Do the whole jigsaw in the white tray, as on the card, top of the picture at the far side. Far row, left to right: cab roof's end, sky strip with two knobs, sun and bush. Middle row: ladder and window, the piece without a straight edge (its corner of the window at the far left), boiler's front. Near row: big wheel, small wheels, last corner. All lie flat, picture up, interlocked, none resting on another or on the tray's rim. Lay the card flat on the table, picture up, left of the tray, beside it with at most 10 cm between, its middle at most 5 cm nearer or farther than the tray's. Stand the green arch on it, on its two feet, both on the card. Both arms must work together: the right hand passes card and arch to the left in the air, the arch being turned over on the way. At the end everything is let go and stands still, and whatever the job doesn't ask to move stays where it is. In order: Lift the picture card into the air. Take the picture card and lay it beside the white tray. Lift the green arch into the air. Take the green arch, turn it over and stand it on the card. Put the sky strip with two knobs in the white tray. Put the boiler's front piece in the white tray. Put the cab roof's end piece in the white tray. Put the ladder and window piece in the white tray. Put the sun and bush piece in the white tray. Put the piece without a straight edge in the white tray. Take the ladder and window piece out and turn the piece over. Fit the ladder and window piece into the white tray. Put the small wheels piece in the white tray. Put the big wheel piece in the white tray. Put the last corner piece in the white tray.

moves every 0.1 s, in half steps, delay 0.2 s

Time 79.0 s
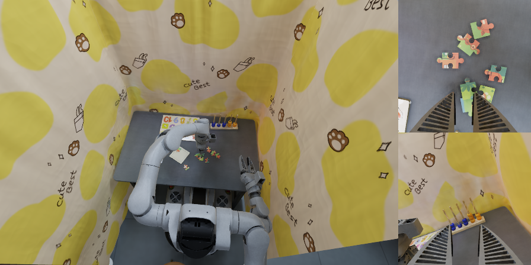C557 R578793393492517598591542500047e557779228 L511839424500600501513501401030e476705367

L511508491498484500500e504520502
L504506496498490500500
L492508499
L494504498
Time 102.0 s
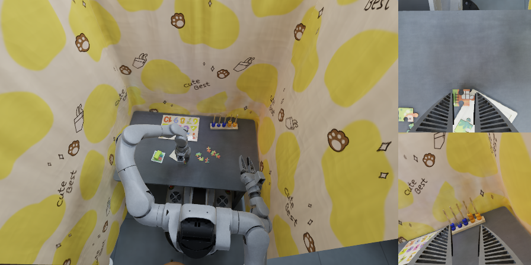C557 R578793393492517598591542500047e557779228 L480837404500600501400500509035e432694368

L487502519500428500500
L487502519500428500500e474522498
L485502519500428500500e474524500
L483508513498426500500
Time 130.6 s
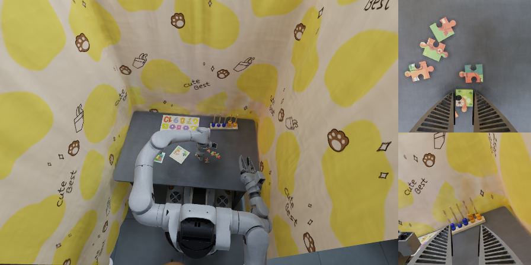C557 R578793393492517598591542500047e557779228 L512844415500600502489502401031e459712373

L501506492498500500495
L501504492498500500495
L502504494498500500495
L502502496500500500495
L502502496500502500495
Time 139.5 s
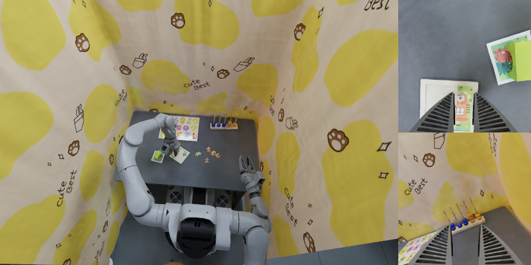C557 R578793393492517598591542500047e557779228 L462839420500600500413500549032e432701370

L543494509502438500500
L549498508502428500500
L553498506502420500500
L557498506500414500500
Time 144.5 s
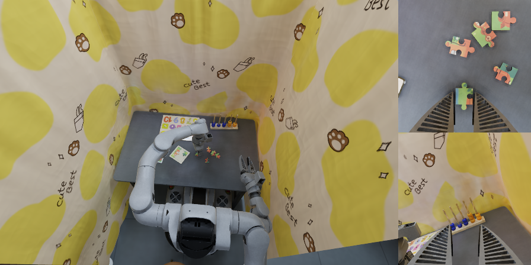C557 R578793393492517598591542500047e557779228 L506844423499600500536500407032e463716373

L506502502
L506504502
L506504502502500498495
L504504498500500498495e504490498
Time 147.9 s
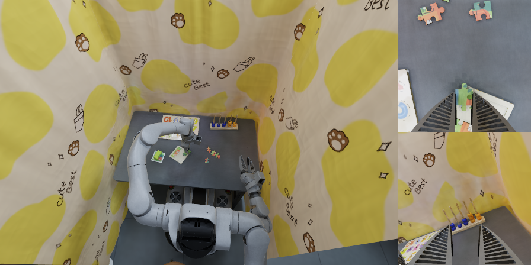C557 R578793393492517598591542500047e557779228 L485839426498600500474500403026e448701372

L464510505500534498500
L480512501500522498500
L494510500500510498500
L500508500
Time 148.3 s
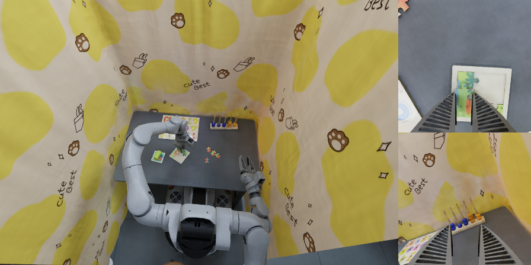C557 R578793393492517598591542500047e557779228 L476840428499600501447500415026e441701372

L504506500
L504502502
L504502502
L504500502
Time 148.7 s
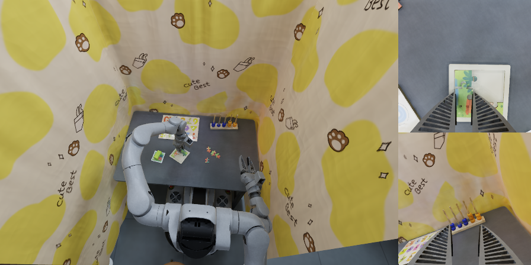C557 R578793393492517598591542500047e557779228 L475841428499600500445500416026e440702372

L504500502
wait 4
L502502500
hold
L500504500
L500504500
L500504500
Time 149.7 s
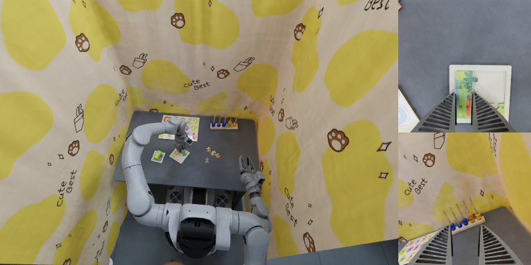C557 R578793393492517598591542500047e557779228 L476842428500600501445500417026e440703372

L500504502
hold
hold
hold
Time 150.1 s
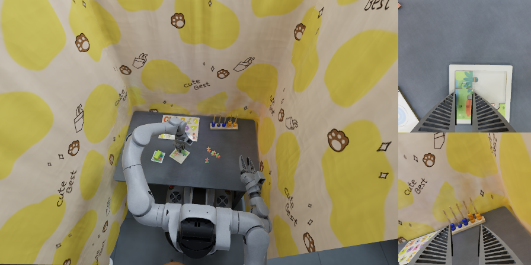C557 R578793393492517598591542500047e557779228 L475843428500600501445501417026e440703372

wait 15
L500500500500500500514
L500500500500500500506
hold
hold
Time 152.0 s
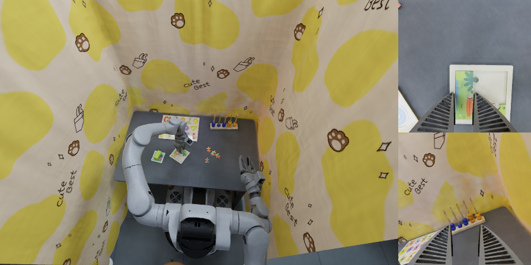C557 R578793393492517598591542500047e557779228 L476843428500600501445501417033e440703372

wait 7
L500494500
L500488500
L516480501500508500500
L530474504500516502500
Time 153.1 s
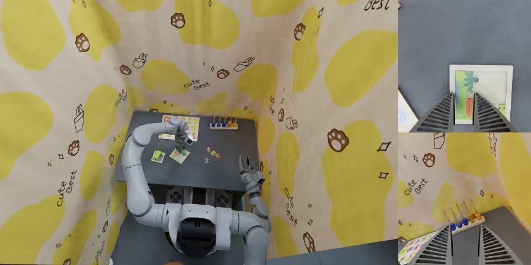C557 R578793393492517598591542500047e557779228 L476842428500600501445501417032e441703372

L563476511504532504500
L587480515506542506500
L609490512506552506500
L619500511507558508500
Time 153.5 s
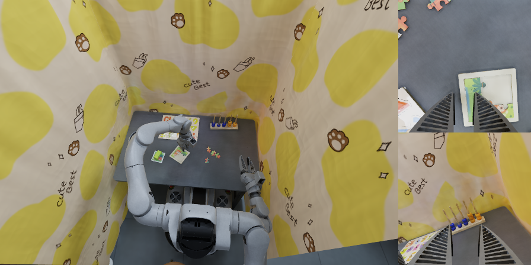C557 R578793393492517598591542500047e557779228 L482839430499600502435501424032e445702372

L625506509506560506500
L625510507506560506500e595554487
L609516504506552504500
L592524499504544502500
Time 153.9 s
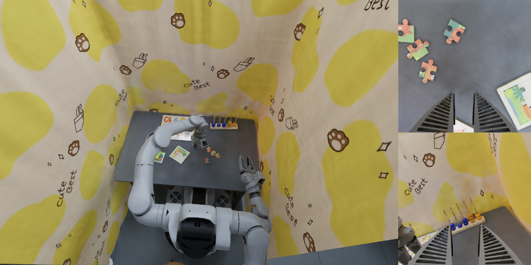C557 R578793393492517598591542500047e557779228 L505837434497600509411501455032e463706372

L562520499502530502500
L540520493500516500500
L518516495500506500500
L508510497
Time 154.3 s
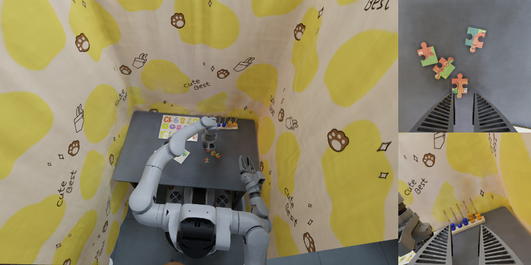C557 R578793393492517598591542500047e557779228 L523839436498599514401500485032e479718367

L502504500
hold
hold
hold
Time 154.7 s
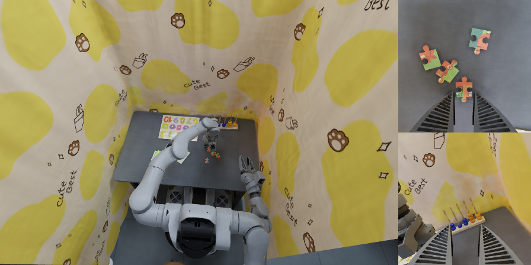C557 R578793393492517598591542500047e557779228 L526841436499599514401500488032e483721365

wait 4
L500502500500500500468
L500502500500500500468
L500504498500500500490
L500504500
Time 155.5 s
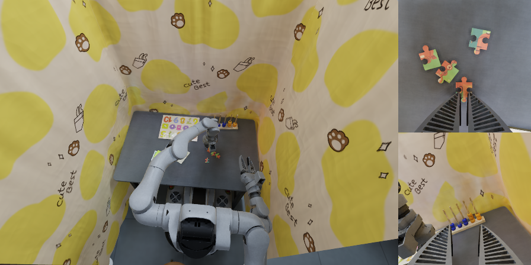C557 R578793393492517598591542500047e557779228 L526841436499599514401500488011e483721365

L498504504
L498504502
L500506498
L500506500
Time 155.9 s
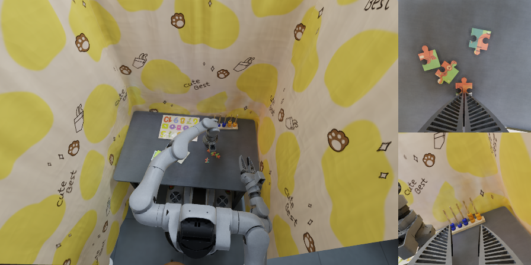C557 R578793393492517598591542500047e557779228 L526842435499599514401500488000e483722365

L496504504
L496504504
L498506504
L498506504
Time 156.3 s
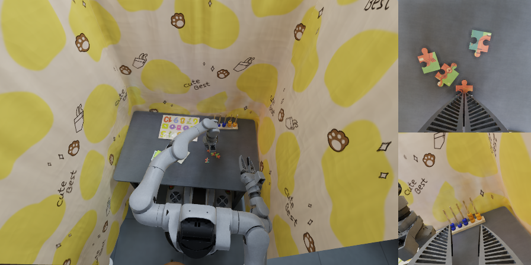C557 R578793393492517598591542500047e557779228 L526843435499599514401500488000e483722365

L500506500
hold
L498502496
L495502492
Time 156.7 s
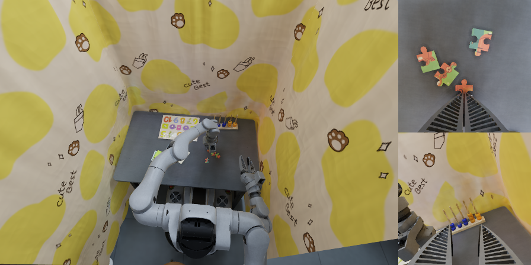C557 R578793393492517598591542500047e557779228 L526844435499599514401500488000e483723365

L489500489e456470523
L483500483e450468524
L476500480
L476500480
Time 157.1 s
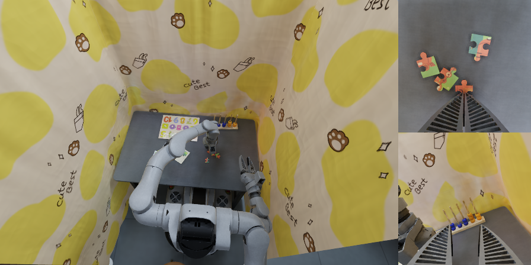C557 R578793393492517598591542500047e557779228 L526844433499599514401501489000e479719367

L479500482
L481500481
L485500485
L487500491
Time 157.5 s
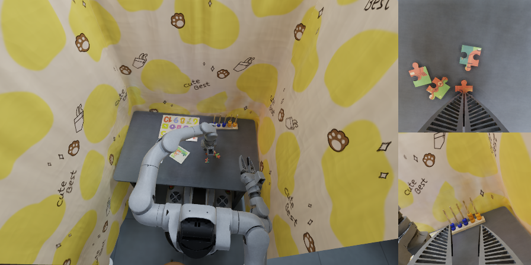C557 R578793393492517598591542500047e557779228 L523844428499599514401500489000e471714370

L492496497
L494492500
L496488504
L498486504
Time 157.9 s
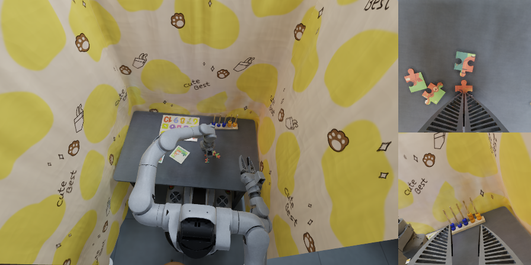C557 R578793393492517598591542500047e557779228 L521844426499599514401500489000e469711371

L500490502
L500494502
L498496502
hold
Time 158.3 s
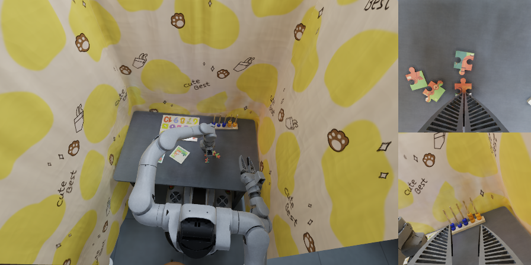C557 R578793393492517598591542500047e557779228 L521842426498599514401500489000e468710371

hold
hold
hold
L500500496492500499532
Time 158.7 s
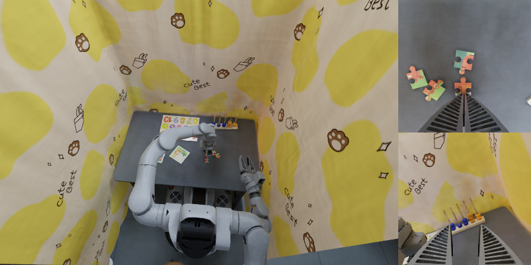C557 R578793393492517598591542500047e557779228 L521842426499599514401500488000e468710371

L501502492486500499532
L503506486482502497521
L507510481480502498500
L503510486486502499500
L505512486494502500500
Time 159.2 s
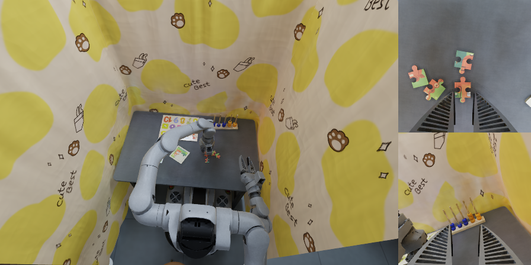C557 R578793393492517598591542500047e557779228 L520841426500600505401500487031e471714370

L503508490
L504504494
L504504496
L504504496
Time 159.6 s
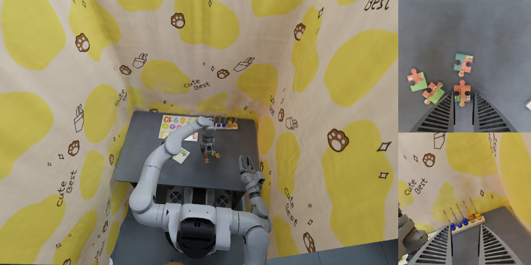C557 R578793393492517598591542500047e557779228 L520842425500600501401500487032e475719369

L502502494
hold
hold
L500498506
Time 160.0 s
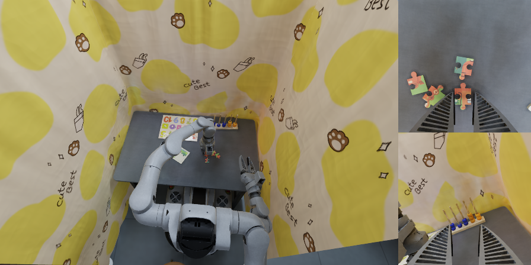C557 R578793393492517598591542500047e557779228 L521843424500600500401500488032e475719369

L500498504
hold
hold
hold
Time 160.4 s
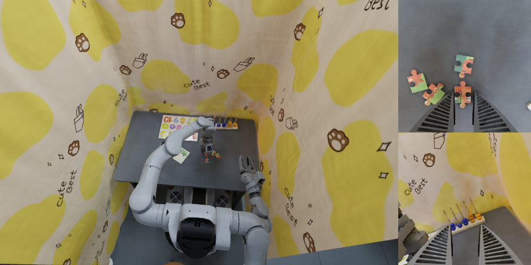C557 R578793393492517598591542500047e557779228 L521842425500600501401500487032e475719369

hold
L500504502
L500506502
L504510498
L504510496
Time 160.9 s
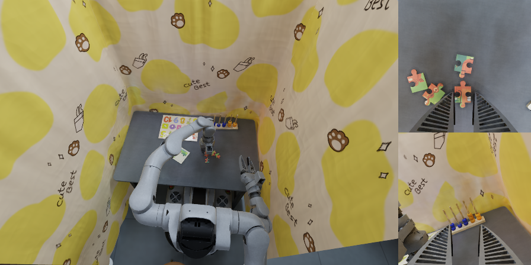C557 R578793393492517598591542500047e557779228 L521842425500600501401500487032e475720369

L504510496
L502508496
L500508496e502498500
L500506496
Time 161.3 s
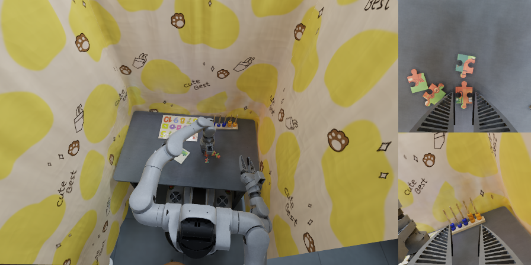C557 R578793393492517598591542500047e557779228 L521843425500600501401500487032e477721368

L500506496
L500506496
L500506498500500500495
L498504498500500500495
L498504500500500500495
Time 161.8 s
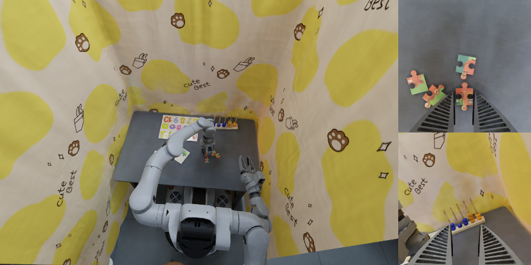C557 R578793393492517598591542500047e557779228 L522844425500600501401500487031e477721368

L498502500500500500495
L498502500500500500495
L498502502500500500495
L498502502500500500507
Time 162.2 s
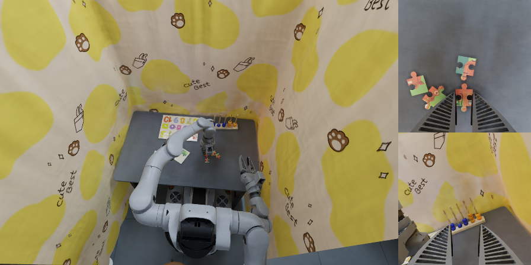C557 R578793393492517598591542500047e557779228 L522844424500600500401500487026e477721368

hold
hold
hold
hold
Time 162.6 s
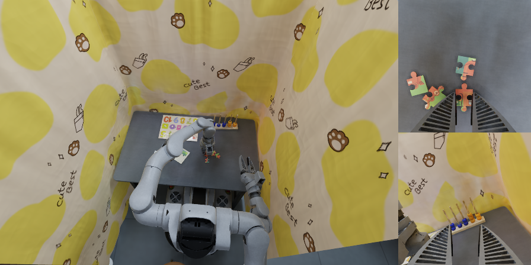C557 R578793393492517598591542500047e557779228 L522844424500600500401500488026e477722368

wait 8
L498496500
L498492500
L488480501502504500500
L478470506502506500500
L451468510502516500500
L430472507502526500500
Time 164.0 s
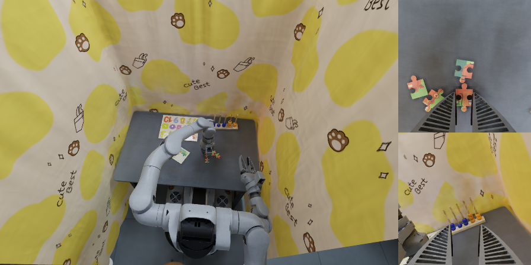C557 R578793393492517598591542500047e557779228 L521843423501600500401500490026e475719369

L408480503500534500500
L398486502500540500500
L390492498500542500500
L387494496500542500500
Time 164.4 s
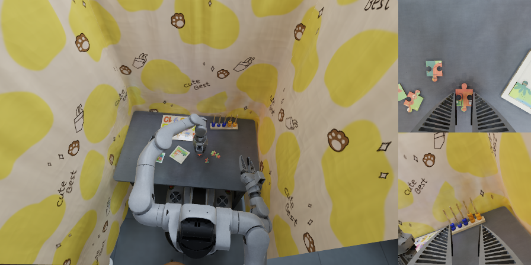C557 R578793393492517598591542500047e557779228 L506839423501600501401501511026e462711372

L389498496500540500500
L397502496500538500500
L417504496500530500500
L431508495498524500500
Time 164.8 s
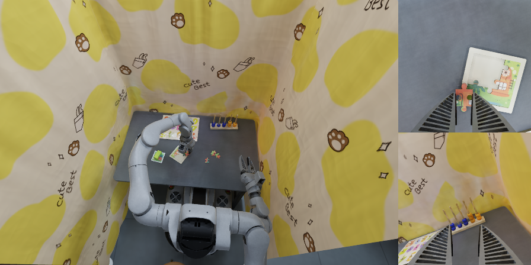C557 R578793393492517598591542500047e557779228 L484839423501600501409500541026e449706373

L458508497498516500500
L478510496500506500500
L494510496
L496506502
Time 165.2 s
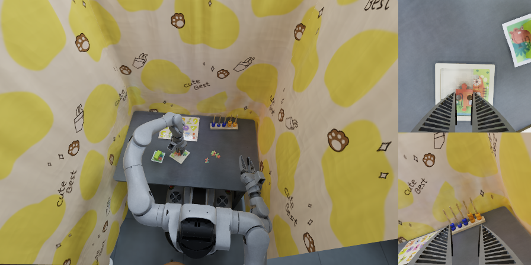C557 R578793393492517598591542500047e557779228 L473841423500600501416500555026e441705373

L498504504
L498502504
hold
hold
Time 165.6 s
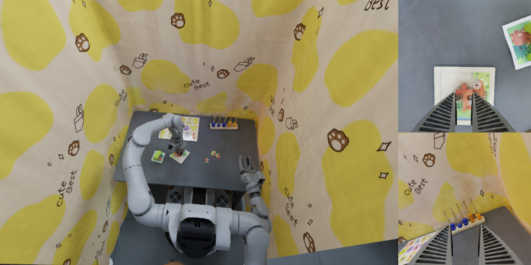C557 R578793393492517598591542500047e557779228 L472842422500600501417500555026e439705372

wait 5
L500502500
hold
L500504500
L500504500
L500504500
